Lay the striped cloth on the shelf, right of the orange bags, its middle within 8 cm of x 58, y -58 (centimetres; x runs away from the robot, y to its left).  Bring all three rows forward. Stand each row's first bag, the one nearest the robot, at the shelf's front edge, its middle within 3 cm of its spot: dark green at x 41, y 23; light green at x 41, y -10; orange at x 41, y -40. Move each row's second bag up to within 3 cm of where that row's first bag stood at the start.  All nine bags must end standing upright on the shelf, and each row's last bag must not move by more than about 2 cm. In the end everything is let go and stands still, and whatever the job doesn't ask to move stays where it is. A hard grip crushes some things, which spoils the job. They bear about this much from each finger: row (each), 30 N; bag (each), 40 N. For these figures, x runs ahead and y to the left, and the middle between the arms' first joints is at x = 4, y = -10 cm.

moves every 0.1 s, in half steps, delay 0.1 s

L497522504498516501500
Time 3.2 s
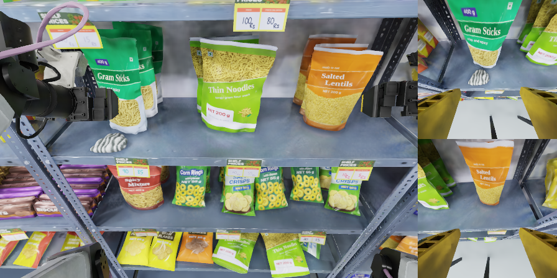C538 R600556356501555583600502498094 L437558358502558582600497500094

L497544506494532501500
L498558517489546501500
L507556526490558503500
L515554531490564503500
L516546530491564505500
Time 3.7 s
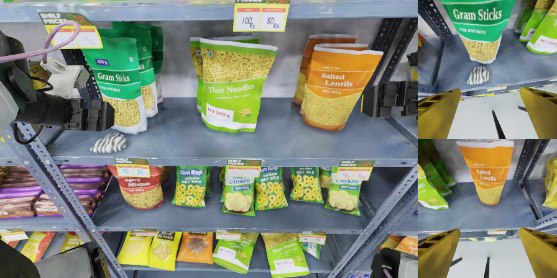C538 R600556356501555583600502498094 L433570362517566573598496482094

L516528530497564506500
L514516534500564509500
L509518534498562508500
L508524532495562507500
L505526529493560508500
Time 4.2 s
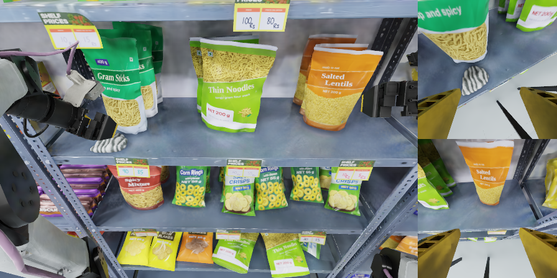C538 R600556356501555583600502498094 L432579370536573558586498449094

L505528527493560508500
L504526525493560508500
L501526522491560509500
L508516510494546506500
L506516503493540504500
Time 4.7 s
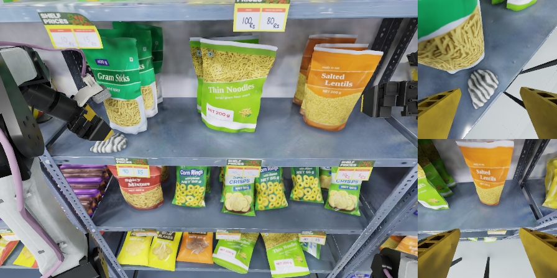C538 R600556356501555583600502498094 L429586379545579541566501425094

L505516497491536505500
L500516504489534506500
L502516499490528503500
L505514493490524503500
L504510491489520501500
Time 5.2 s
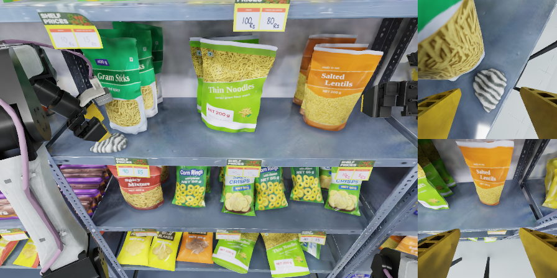C538 R600556356501555583600502498094 L427589381547582531552503415094

L503510496492520502500
L504514498491518500500
L504516495489518501500
L504514495488518500500
L508508493490514499500
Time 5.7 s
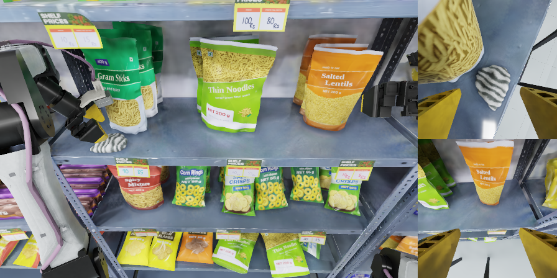C538 R600556356501555583600502498094 L425591383546585526544504410094

L510504490491510496500
L515502485491506496500
L514502488492504493500
L515502490493504495500
L515502490492504493500
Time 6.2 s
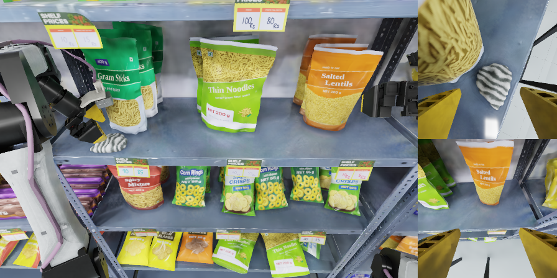C538 R600556356501555583600502498094 L425591383546586523541503409094

L511502492493504495500
L508500493495502496500
L504500495
L504498498
hold
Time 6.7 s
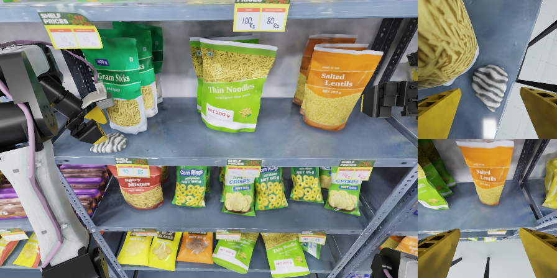C538 R600556356501555583600502498094 L426591382548586520540499408094

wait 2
L503512501
L504524500
L504536498
L501538502
L499532507505500502500
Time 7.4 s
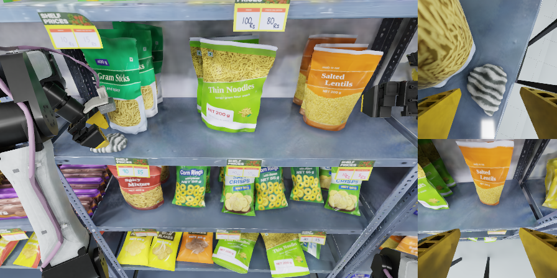C538 R600556356501555583600502498094 L427597380549585517539496408094

L499530510508500502500
L499530510508500502500
L499530507507500501500
L498520508507500501500
L498514508507500501500
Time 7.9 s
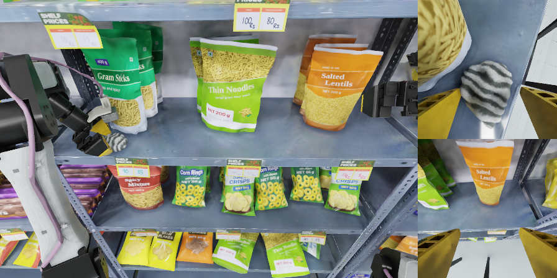C538 R600556356501555583600502498094 L427603381549585518539497408094

L499508507505500502495
L500506504504498500495
L500504504504498500494
L501502502503498501494
L501500502503498501494
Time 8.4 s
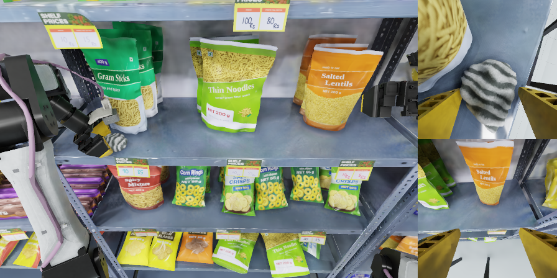C538 R600556356501555583600502498094 L426604381548586519539499408085

L501500502502498499494
L503498501502500499494
L503496501502500499494
L502496499502500499494
L502496499502500499494
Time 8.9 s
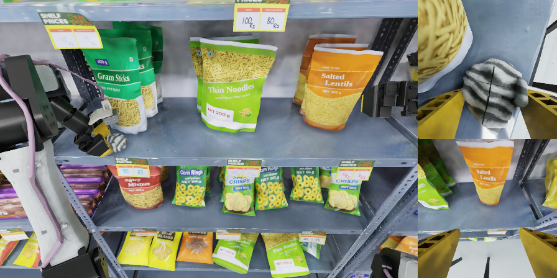C538 R600556356501555583600502498094 L426604382548585520539499408077

L502496499500500500494
L501496497500500500495
L501496497500500500495
L501474497500500500507
L499454498
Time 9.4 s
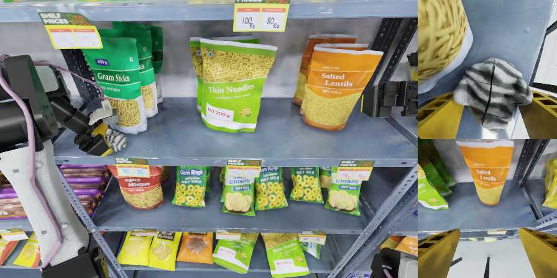C538 R600556356501555583600502498094 L427604382549585520539499408075

L500440500
L497434504
L500454500
L501472497
L503484496
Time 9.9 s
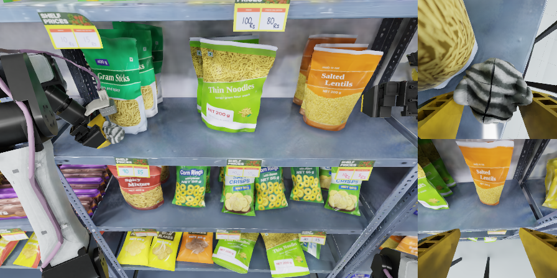C538 R600556356501555583600502498094 L426597382549585520539499408075

L500488500
L497488504
L497488504
L497488504
L499492503
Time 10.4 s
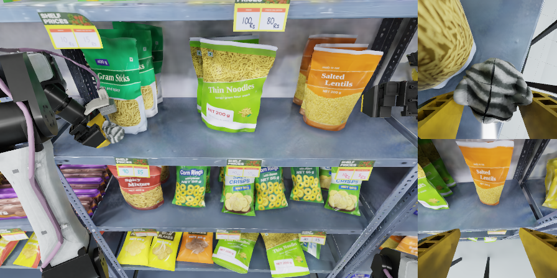C538 R600556356501555583600502498094 L427596381549585520539499408075

L498496501
hold
hold
L518502488502498499500
L538504474503496496500
L557510467503494494500
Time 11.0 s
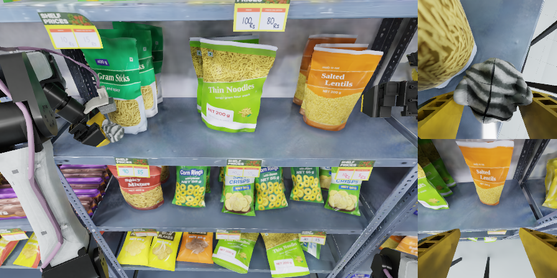C538 R600556356501555583600502498094 L428595379549585520540499408075

L564512472506492490500
L564516483506490490500
L564518492506488490500
L564516500507488492500
L565512503507488492500
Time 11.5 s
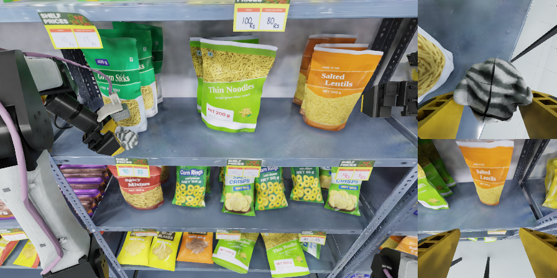C538 R600556356501555583600502498094 L444596372552582524543498410075

L566510508506488494500
L567510509506486494500
L572510511504486495500
L576510513504484495500
L580510518503482496500
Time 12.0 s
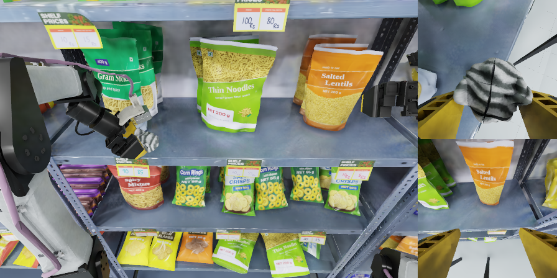C538 R600556356501555583600502498094 L459595370554580526546498411075

L579512520502480499500
L576512522503478501500
L546514525504480503500
L544514526505478504500
L550514530503478505500
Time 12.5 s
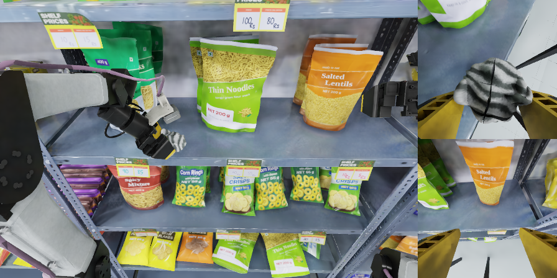C538 R600556356501555583600502498094 L476595370555579529551496414075

L567514527504480507500
L550512525506482506500
L548512529507480505500
L551514531507476505500
L567514532507478505500
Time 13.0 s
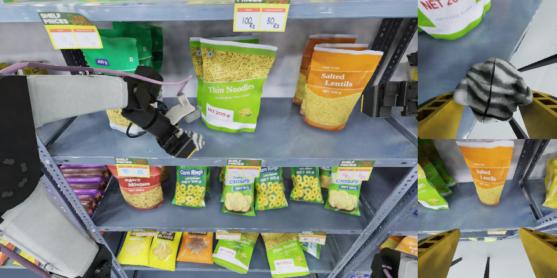C538 R600556356501555583600502498094 L489595370552580531555496417075

L555514529506482503500
L551516536506478503500
L557514542507476505500
L575510546509476504500
L562504543511480503500
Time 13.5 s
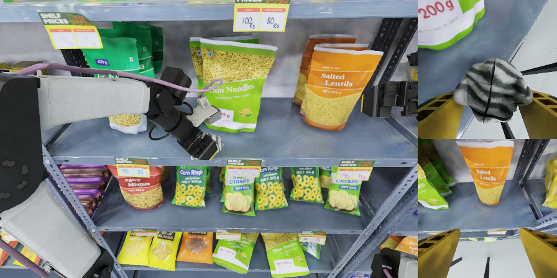C538 R600556356501555583600502498094 L504596369549581531559495419075

L560502547512478500500
L563504548510476501500
L579504548511476503500
L566506542512482500500
L563506541512480500500
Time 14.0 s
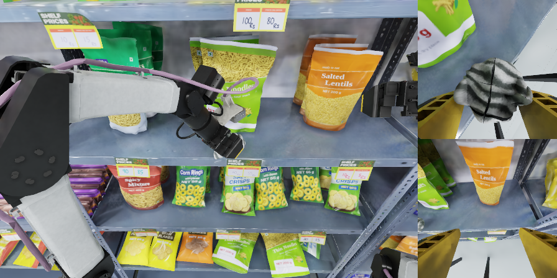C538 R600556356501555583600502498094 L520596369547581534563496422075

L564506542512478500500
L582504546512478500500
L568508538510482501500
L565512535508482502500
L566512537509478504500
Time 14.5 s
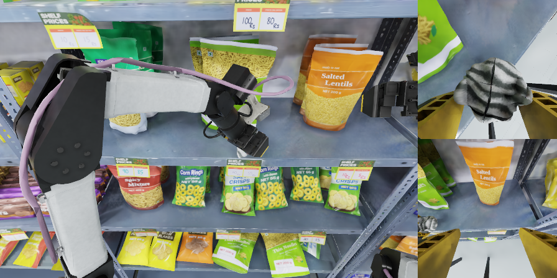C538 R600556356501555583600502498094 L533595370546581537567496426075

L578512539509478504500
L563516532507482505500
L560520526506482506500
L559522529506480506500
L575520532506478506500
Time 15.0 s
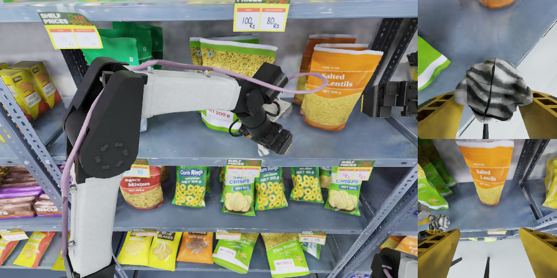C538 R600556356501555583600502498094 L549593373543581540572496430075

L557524528506482506500
L541534530506484506500
L527544538507486508500
L525552550508486507500
L525560555508488507500
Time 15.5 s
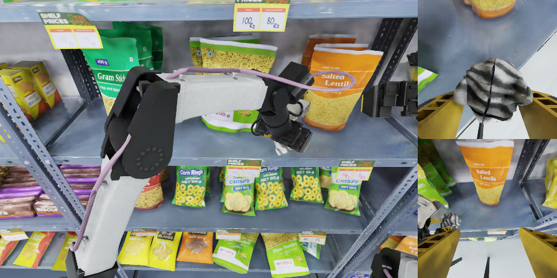C538 R600556356501555583600502498094 L559594374542581541574496433075

L517562552507490505500
L515554549509490504500
L511540542508492502500
L510526540512492500500
L508518539512492500519
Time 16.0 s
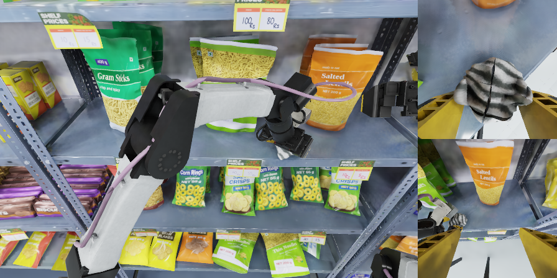C538 R600556356501555583600502498094 L561601376540583540574497433075

L505518538512492500519
L504518537512492500512
L503524535510492501500
L501524531508492502500
L500518525505494502500
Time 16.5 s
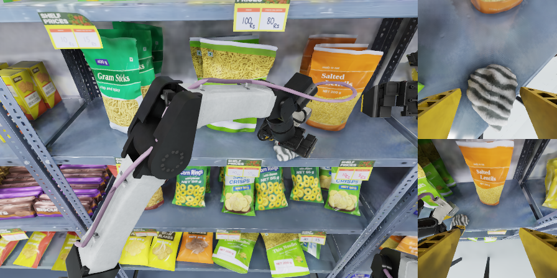C538 R600556356501555583600502498094 L562604379538582543576499435094

L500490516504496500500
L500470509
L499440503
L495422496
L481414478
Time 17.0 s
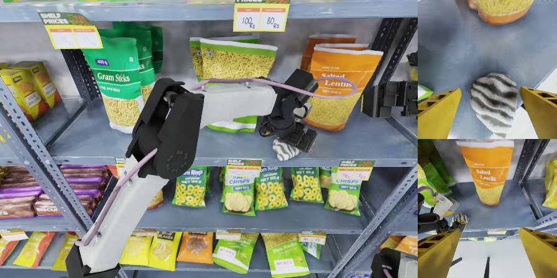C538 R600556356501555583600502498094 L563595382540578547577499436094

L468418463493500508500
L464460458491500512500
L468478463491502509500
L477482471494502506500
L484478475
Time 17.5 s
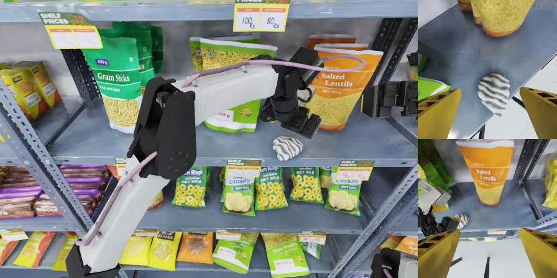C538 R600556356501555583600502498094 L561588381538580547577501437094

L488474474
L489472476
L489474481
L494480485
L499494489
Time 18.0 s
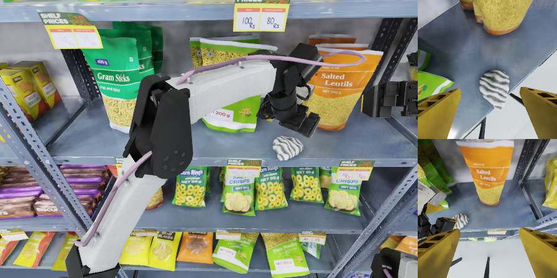C538 R600556356501555583600502498094 L558583379538580547577501437094

L503508494
L504516495
L504512495
L504510498
L504508500
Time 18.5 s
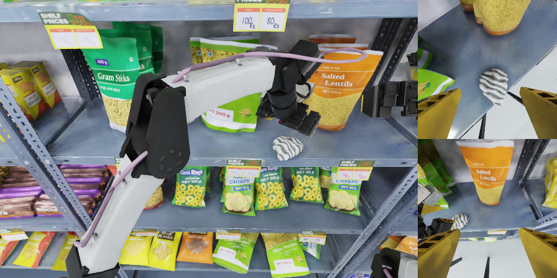C538 R600556356501555583600502498094 L558584378537581546577501436094

L504506500
L504504503
L504504503
L504504503
L502504504
L504504503
L502504504
L502504504
L502502504
L502502504
L504502503
L502502504
L501498502
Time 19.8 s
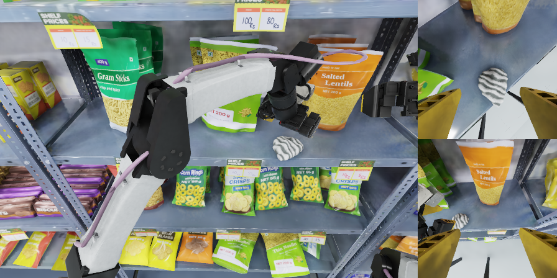C538 R600556356501555583600502498094 L559585378537581545577500436094

L501496502
L501496502
L480492504508490493500
L457490510514478488500
L429482511520466482500
L418444522531460474500
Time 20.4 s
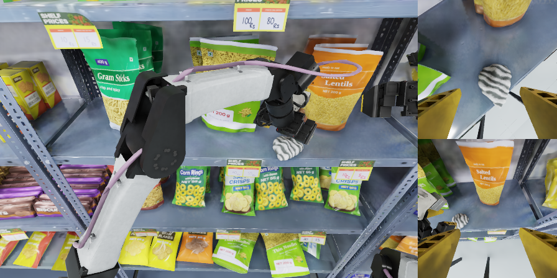C538 R600556356501555583600502498094 L552592376533581548581501442094

R482518512494510501500 L421412534540456469500
R462538526488522500500 L418406542544456467500
R459544529487526500500 L431420540538462473500
R476550531487540500500 L421440534534464479500
R490550535487550500500 L413448532534464479500
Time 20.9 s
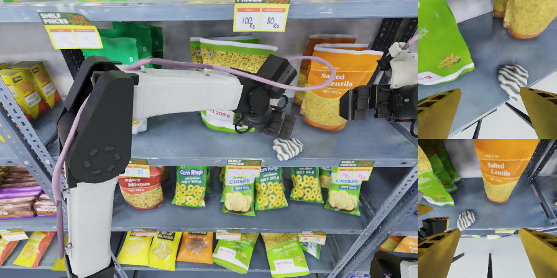C538 R590561359502562579600502496094 L541584379532567567591498458094

R489544534489548501500 L409452525532468483500
R484542534492548502500 L404442525534468484500
R484540534492550502500 L405434527538470482500
R481530533496548502500 L401436522539470483500
R474530535495548503500 L398438522540468485500
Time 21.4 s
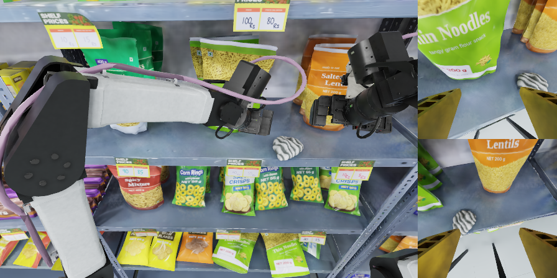C538 R581574367517572568597500476094 L524580382525554580596497473094

R473532533493548504500 L398436522541468487500
R477530529495544503500 L410438519538470491500
R475536525493544504500 L412440518539470492500
R472542524491544505500 L412440518540468494500
R474536523490540503500 L419448515537470496500
